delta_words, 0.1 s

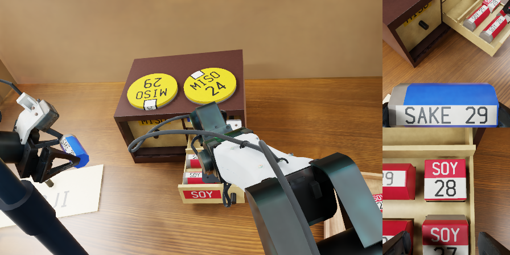R -13 599 448, 3 85 52, 100 2 -10, 49. L -329 455 428, 60 67 44, 59 -1 -81, 76. Camera 700, -12 71 70, 99 16 0

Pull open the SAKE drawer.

R right 1 down 16 near 1 tipnear 3 open 1 L close 41
